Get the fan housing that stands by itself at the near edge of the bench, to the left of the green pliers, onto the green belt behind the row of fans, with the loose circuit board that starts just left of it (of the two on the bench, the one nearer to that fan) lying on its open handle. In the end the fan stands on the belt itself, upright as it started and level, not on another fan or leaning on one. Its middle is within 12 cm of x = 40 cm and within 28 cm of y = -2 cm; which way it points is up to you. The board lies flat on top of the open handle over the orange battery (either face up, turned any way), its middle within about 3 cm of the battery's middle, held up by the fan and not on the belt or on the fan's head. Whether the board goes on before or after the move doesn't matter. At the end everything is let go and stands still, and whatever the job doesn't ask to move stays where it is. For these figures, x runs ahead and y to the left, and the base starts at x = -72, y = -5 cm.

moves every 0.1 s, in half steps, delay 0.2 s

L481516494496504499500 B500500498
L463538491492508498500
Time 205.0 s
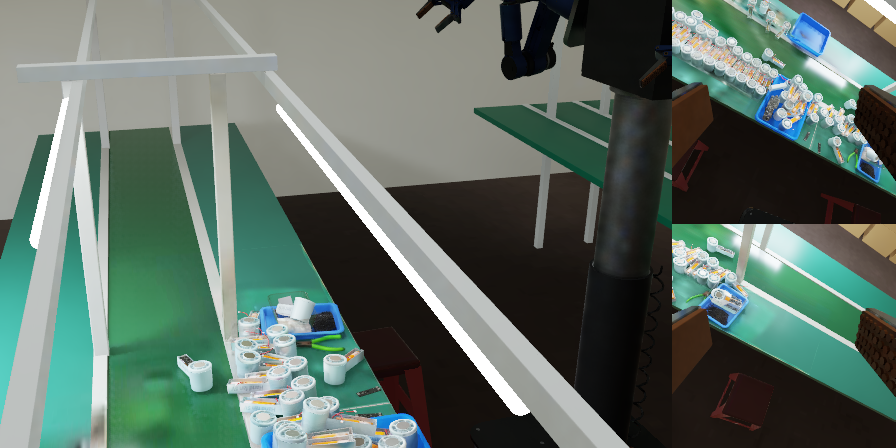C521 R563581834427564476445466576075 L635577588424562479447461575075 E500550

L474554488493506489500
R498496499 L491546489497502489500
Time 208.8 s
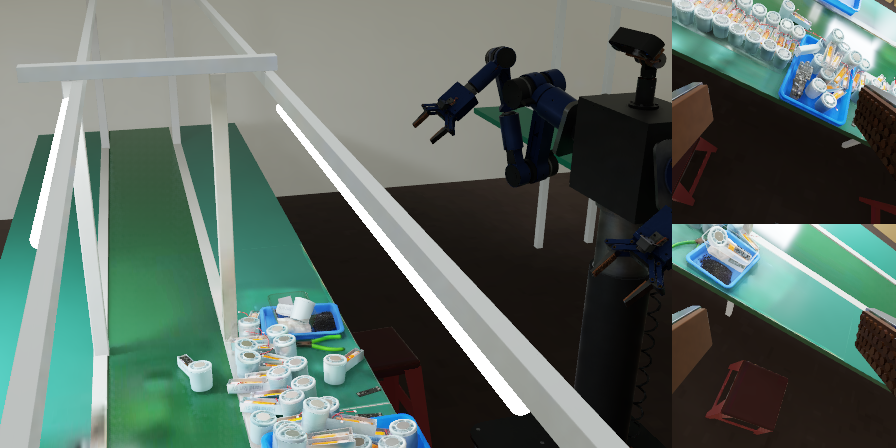C521 R564663834427564476445467576075 L625668587427565479450468580075 E500550

R503570497 L506574500501500496500
R499550504 L499550498499500502500
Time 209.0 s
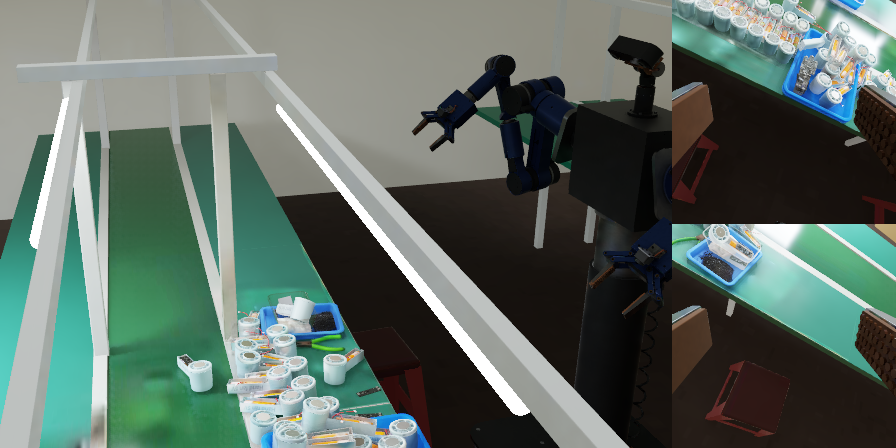C521 R563667834427564476445465576075 L624672586426564479449469580075 E500550

R504522499 L509528497500504506500
L503504497500504508500
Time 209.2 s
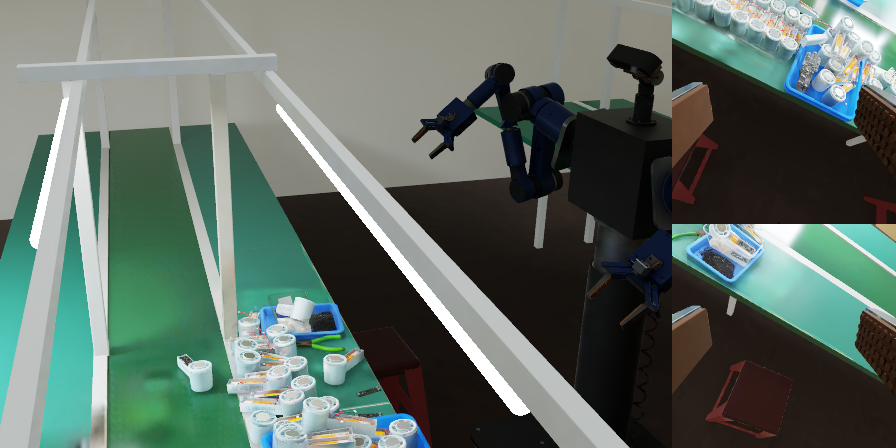C521 R564675834428565476445466576075 L624680587427565479449469580075 E500550

R498504506 L501500496500502506500
hold
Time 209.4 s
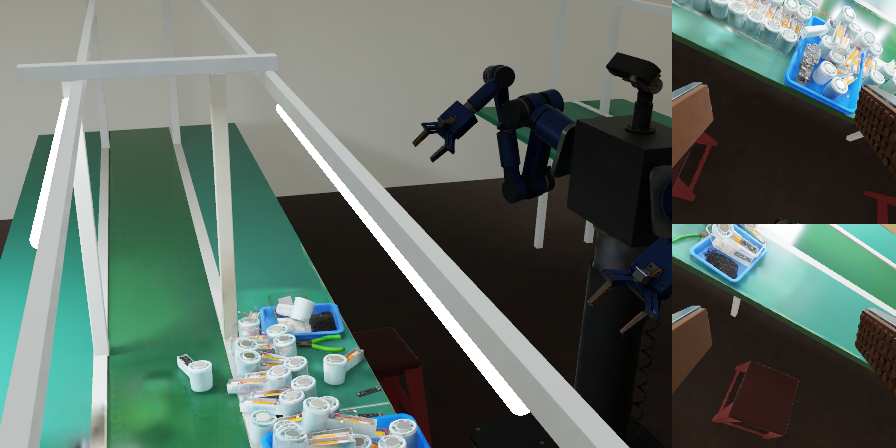C521 R563674834427564476445466576075 L625680587425563480451468581075 E500550

hold
hold
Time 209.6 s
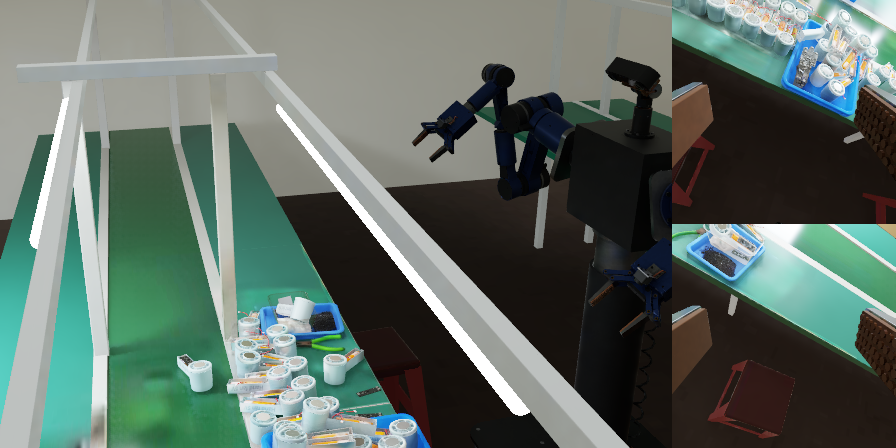C521 R563675834427564477445466576075 L625680587424562480452467581075 E500550

hold
hold
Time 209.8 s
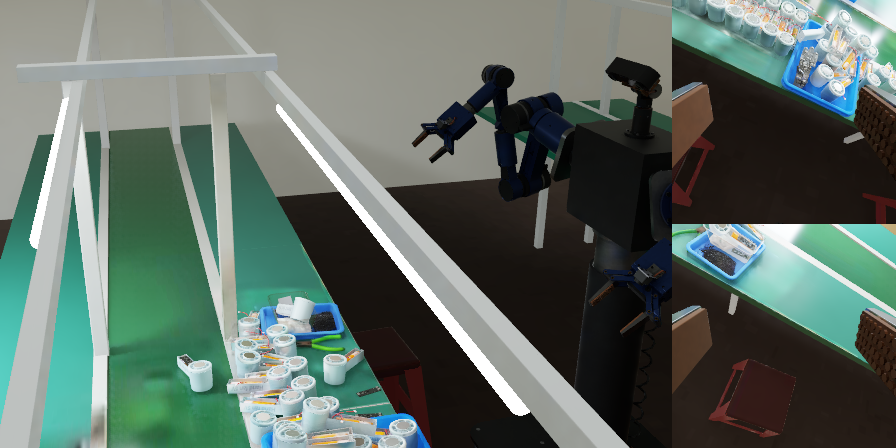C521 R563674834427564476445465576075 L625680587424562480452467581075 E500550

B505502496
B509503492
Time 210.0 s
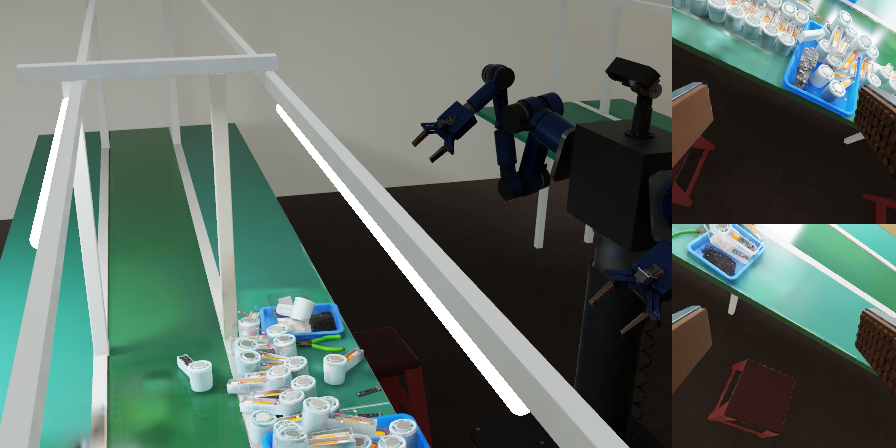C521 R563674834427564476445465576075 L625680586424562480452467581075 E500550

B514505489
B517506487
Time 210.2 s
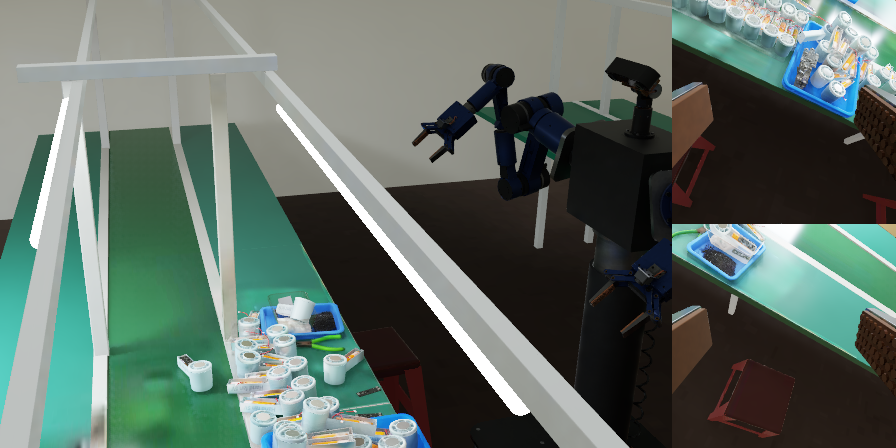C521 R563674834427564477445465576075 L624680586424562480452467581075 E500550

B518507486
B518507486
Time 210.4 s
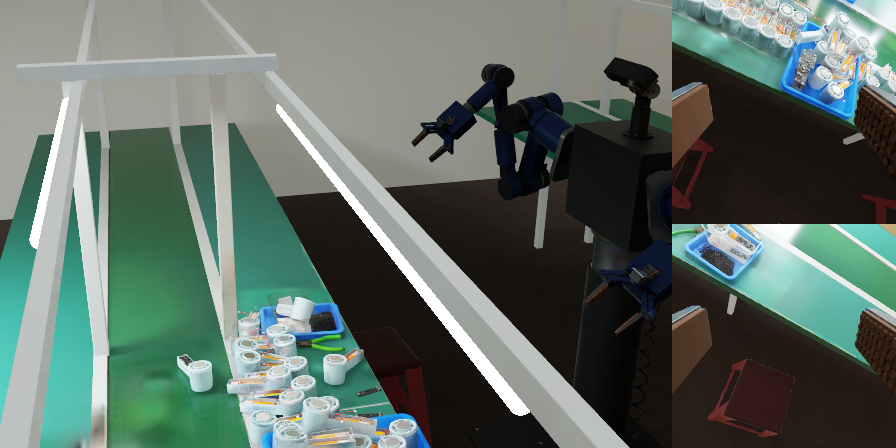C521 R562674835426564477446465577075 L620680586424562481453467582075 E500550

B518507486
B518507486
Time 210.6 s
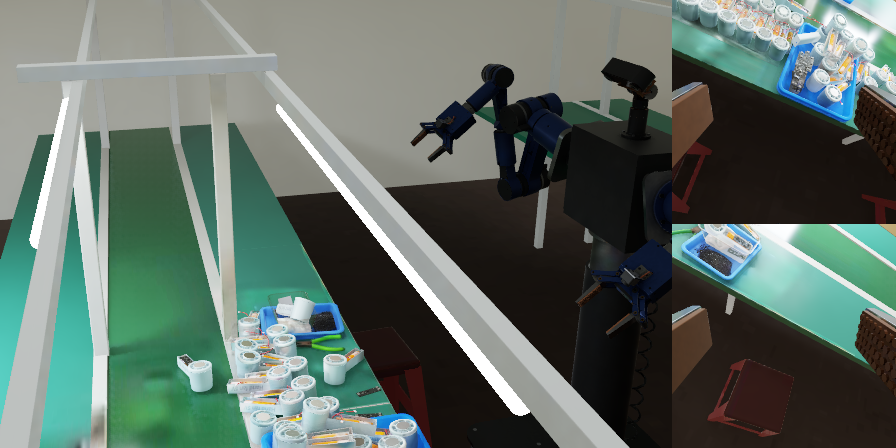C521 R562674835426564478447465577075 L616680585424562482454467582075 E500550

B518507486
B518507486
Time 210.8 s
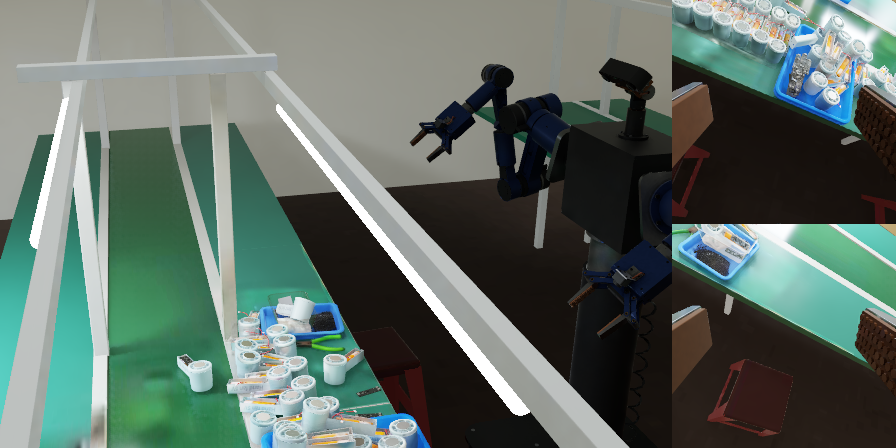C521 R561674835426564479448465578075 L612680585424562483455467583075 E500550

B518507486
B517507486
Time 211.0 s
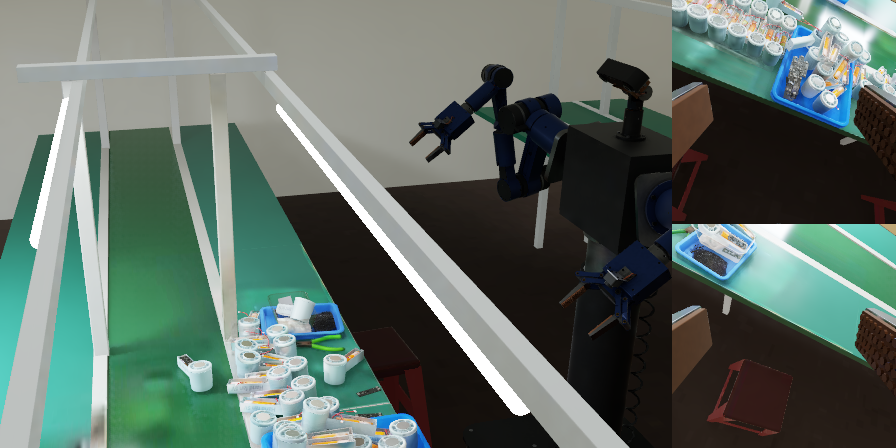C521 R560674835426564480449465579075 L608680584423562484456467584075 E500550

B517506486
B517506486
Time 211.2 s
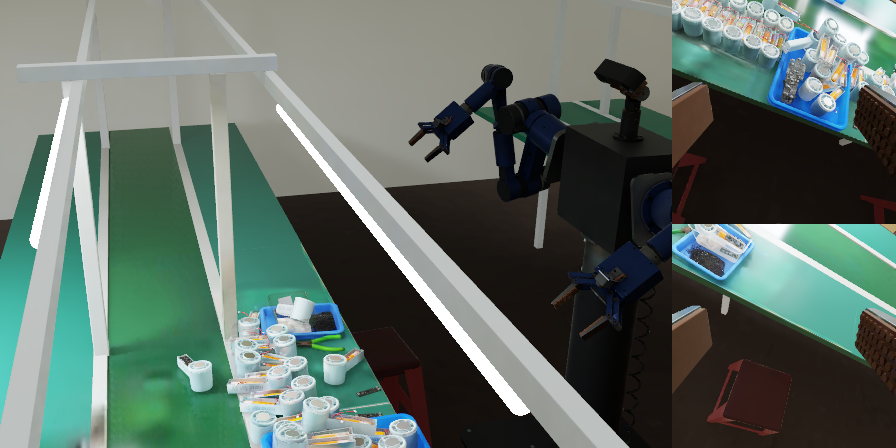C521 R560674835425564481450465579075 L604680584423562485457467584075 E500550

B518506486
B518507486
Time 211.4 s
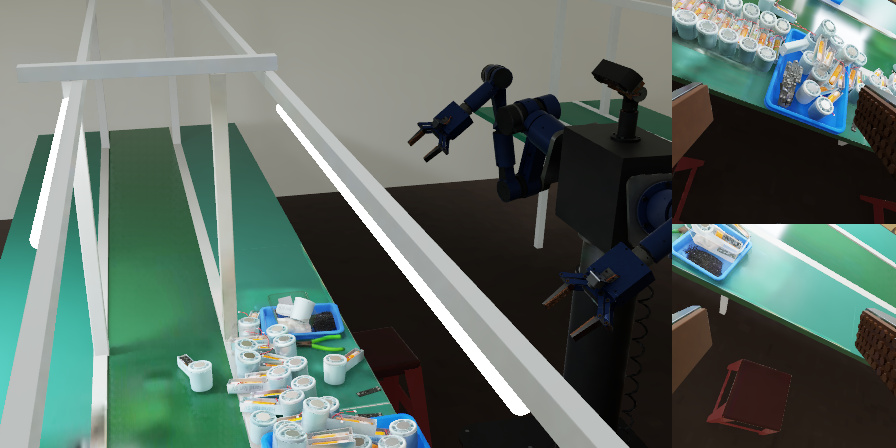C521 R559674835425564482451465580075 L600680583423562486458467585075 E500550

B518507486
B518507486
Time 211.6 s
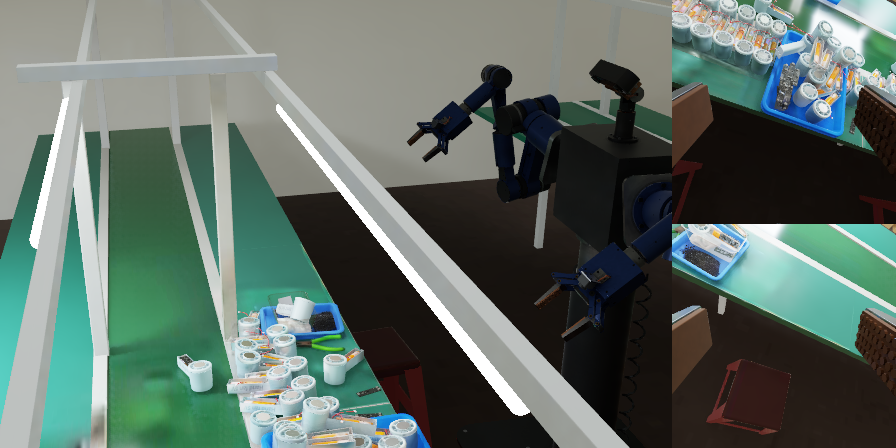C521 R558674836425564483453465581075 L596680583423562487460467585075 E500550

B518507486
B518507485
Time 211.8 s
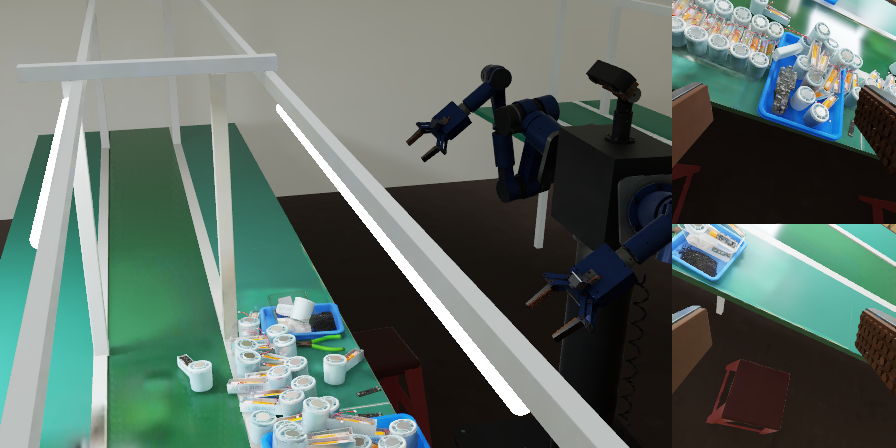C521 R558674836425564484454465581075 L592680583423562488461467586075 E500550

B517507485
B517507485
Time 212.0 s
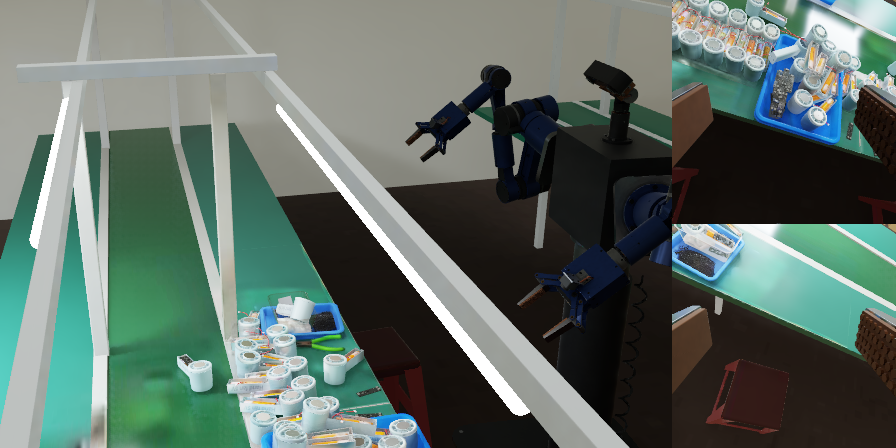C521 R557674836424564485455465582075 L588680583422562489462467586075 E500550

B517507486
B518507486
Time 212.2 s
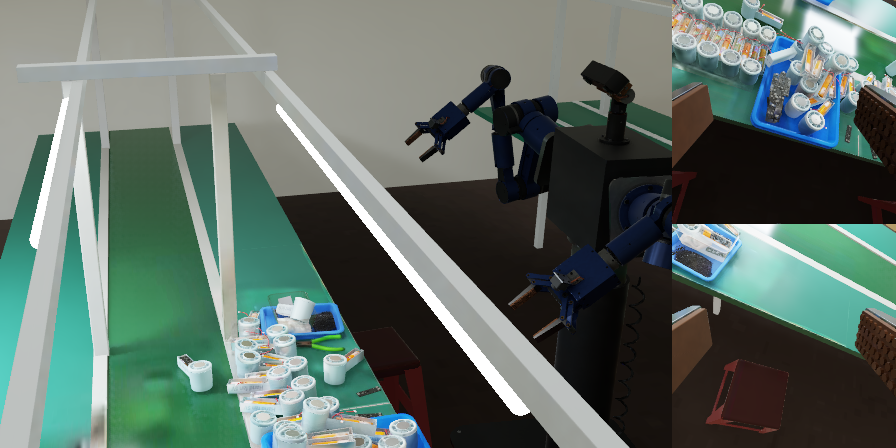C521 R557674836424564487456465583075 L584680582422562491463467587075 E500550

B518507486
B518507486
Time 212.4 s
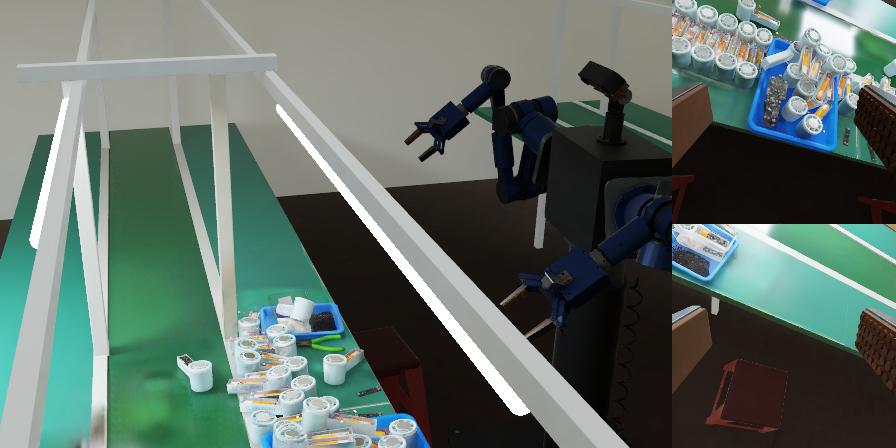C521 R556674837424564488457465583075 L580680582422562492464467587075 E500550

B518507486
B517507486
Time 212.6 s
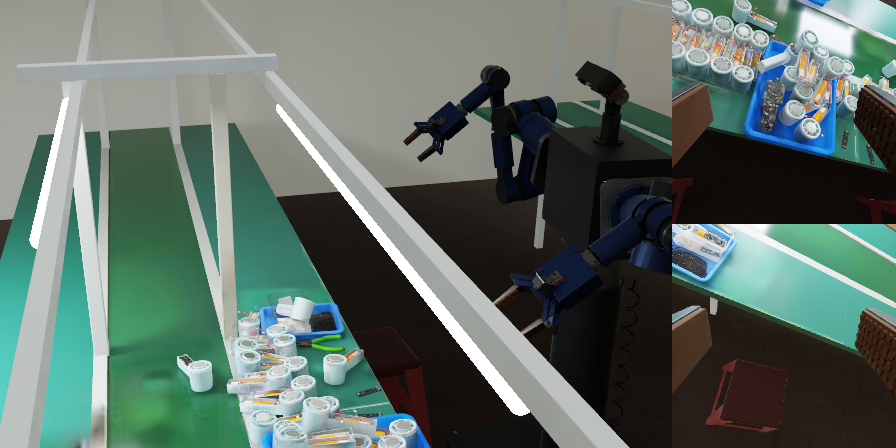C521 R555674837424564489458465584075 L576680582422562493466467588075 E500550

B517507486
B517507486
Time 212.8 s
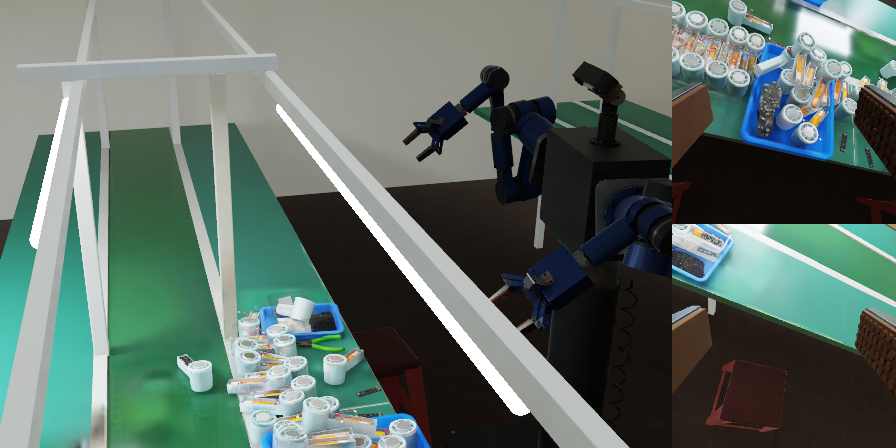C521 R555674837424564489459465584075 L573680582422562493466467588075 E500550

B517507486
B518507486
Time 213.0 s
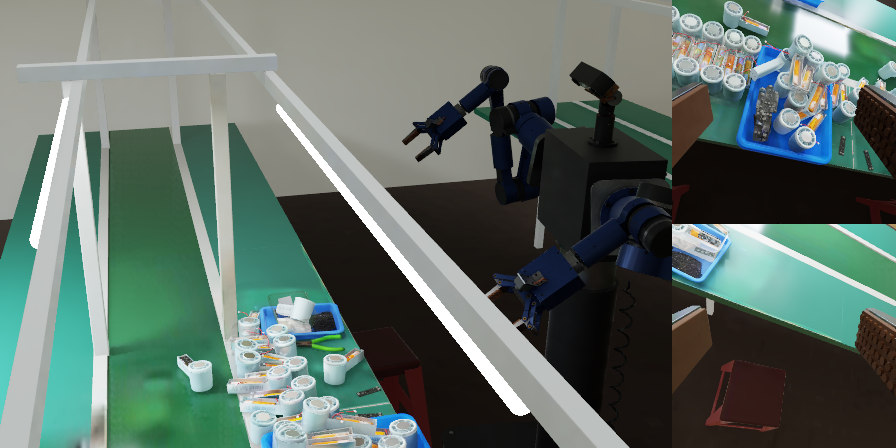C521 R554674837424564491460465585075 L568680582422562495468467589075 E500550

B518507486
B518507485
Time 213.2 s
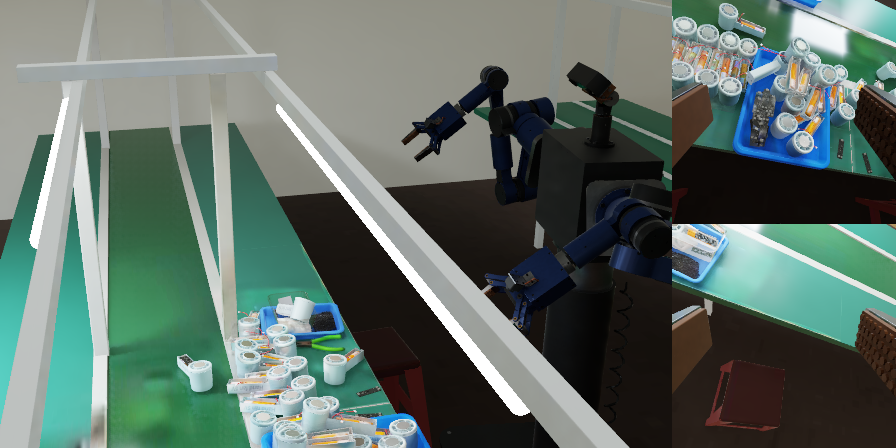C521 R554674838423564491461465585075 L565680582422562496469467589075 E500550

B518506486
B517506486
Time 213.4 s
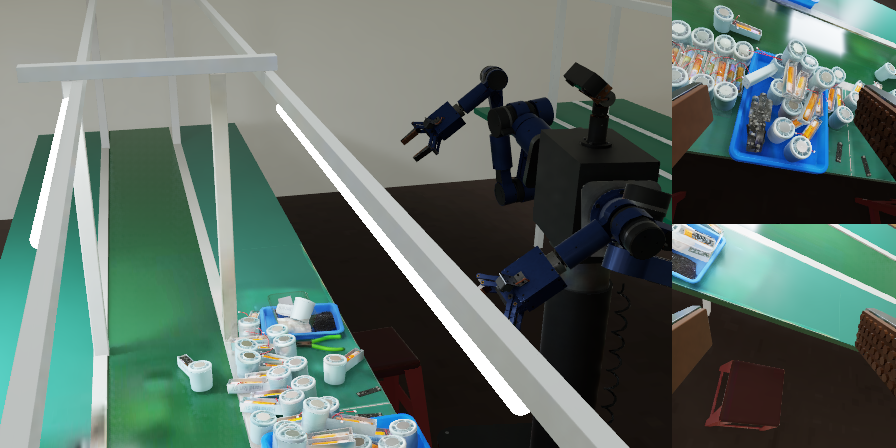C521 R553674838423564493462465586075 L560680583422562497470467590075 E500550

B517506486
B517507486
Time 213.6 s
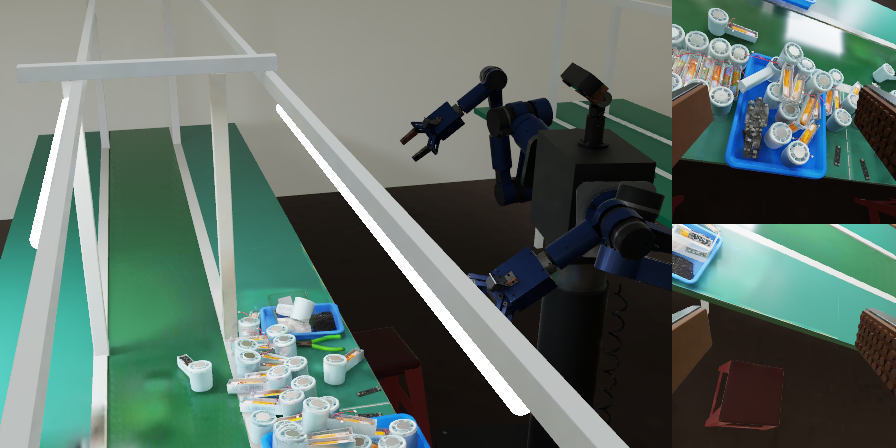C521 R552674838423564494464465586075 L555680583422562498472467590075 E500550

B517507485
B518507485
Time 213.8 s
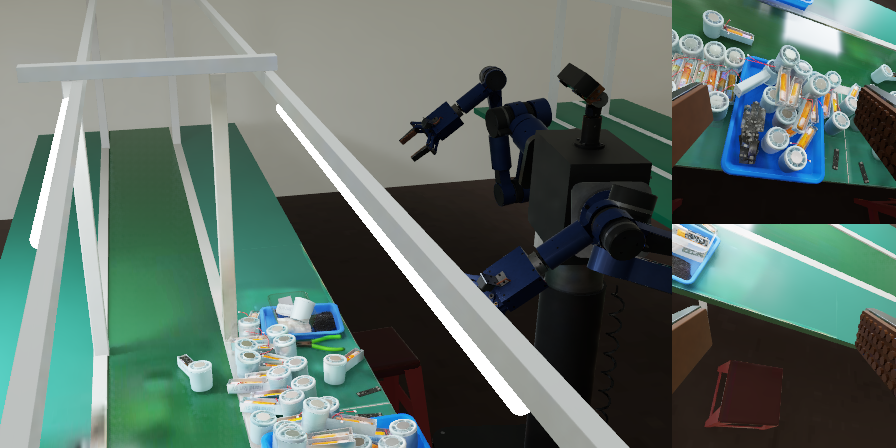C521 R552674839423564495465465587075 L551680583422562499473467590075 E500550

B518507485
B518507486
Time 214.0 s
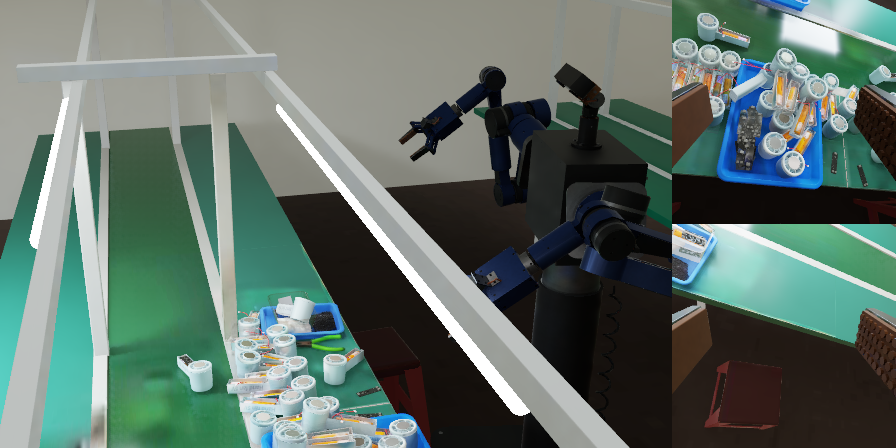C521 R551674839423564496466465587075 L547680584422562500474467591075 E500550

B517507486
B517507486
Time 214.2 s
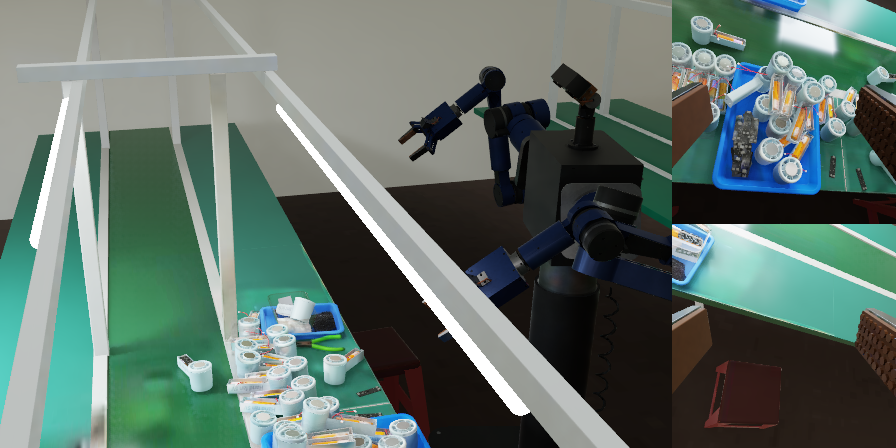C521 R551674840423564497468465588075 L543680584422562501475467591075 E500550

B517507486
B517507486
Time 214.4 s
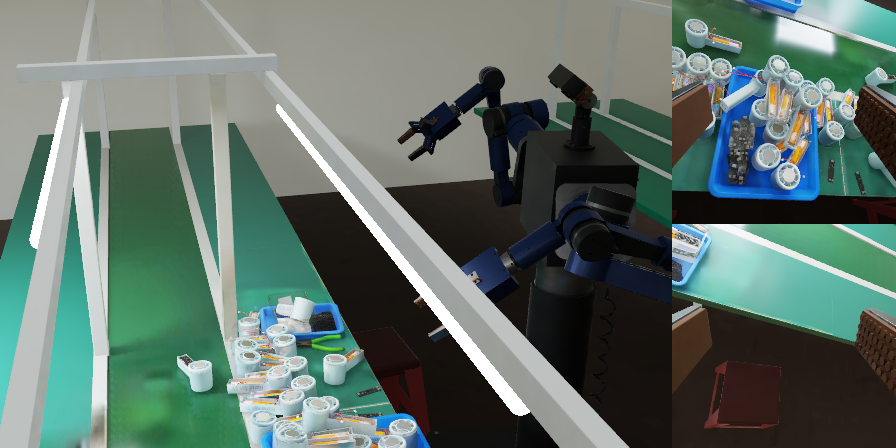C521 R550674840423564498469465588075 L539680585422562502477467592075 E500550

B518507486
B517507486
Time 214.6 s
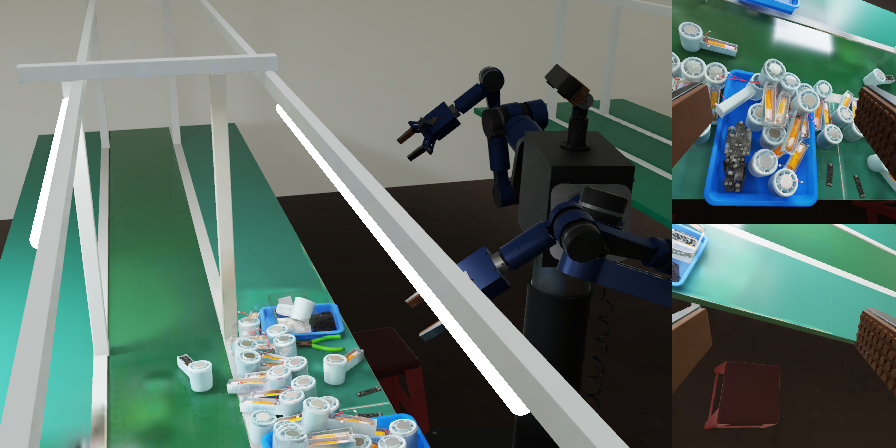C521 R550674840423564499470465589075 L535680585422562503478467592075 E500550

B518507486
B517507486
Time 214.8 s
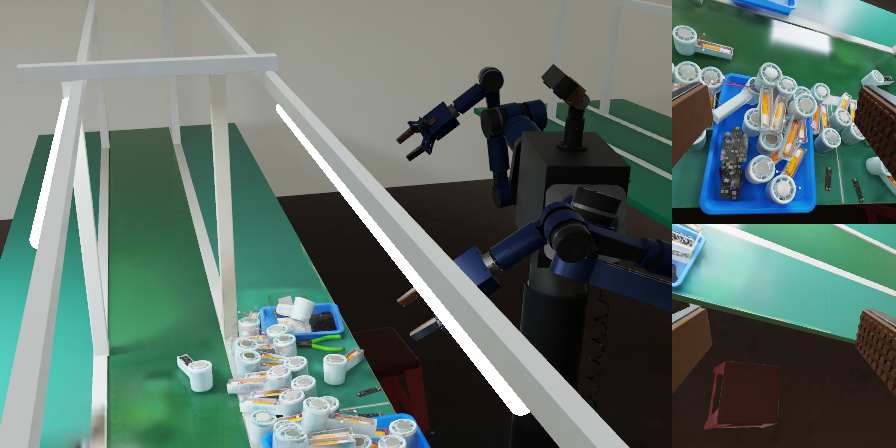C521 R549674841423564500471465589075 L531680586422562504479467592075 E500550

B517507486
B517507486
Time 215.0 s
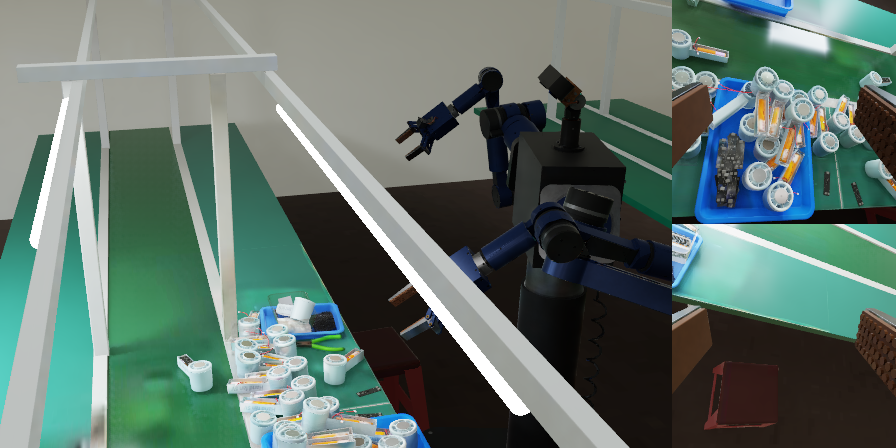C521 R548674841423564501472465590075 L527680586422562505480467592075 E500550

B517507486
B518507486
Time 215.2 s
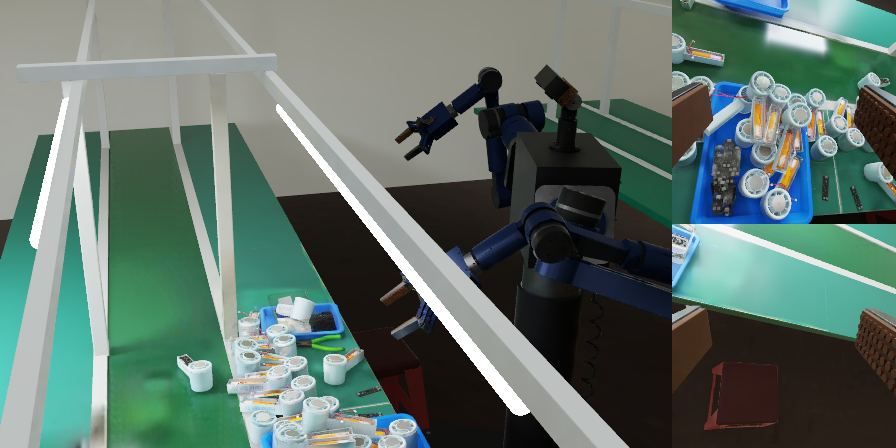C521 R548674841423564502474465590075 L523680587422562506482467593075 E500550

B518507486
B518506485
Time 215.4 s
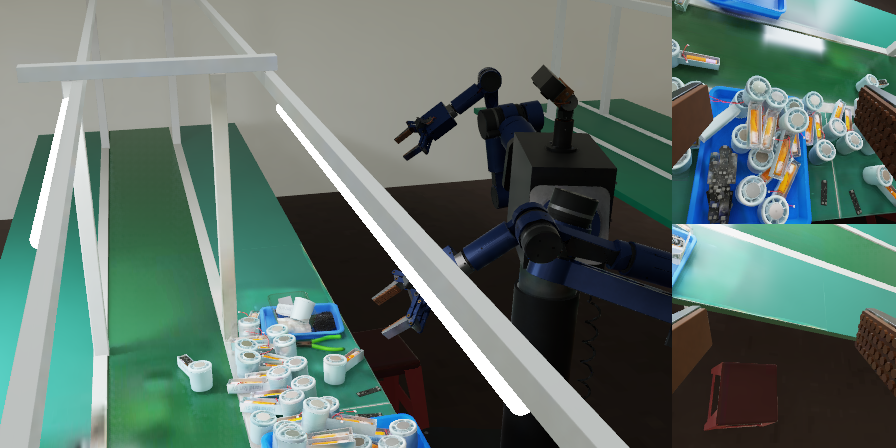C521 R547674842423564503475465590075 L519680588422562508483467593075 E500550

B518506485
B517506486
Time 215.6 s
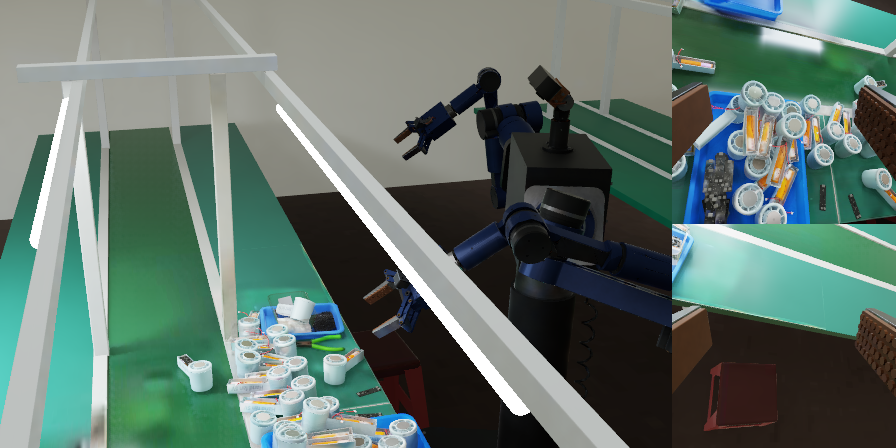C521 R547674842423564504476465591075 L515680588422562509484467593075 E500550

B517506486
B518506486
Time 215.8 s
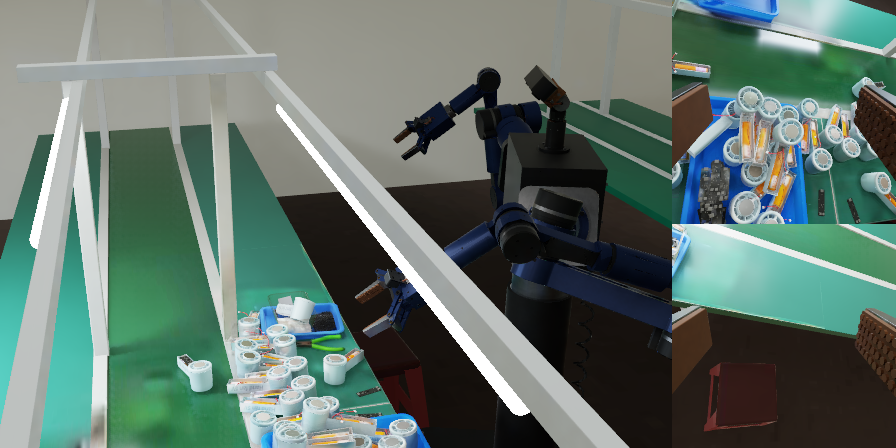C521 R546674842423564505477465591075 L512680589422562509485467593075 E500550

B518505486
B518505486
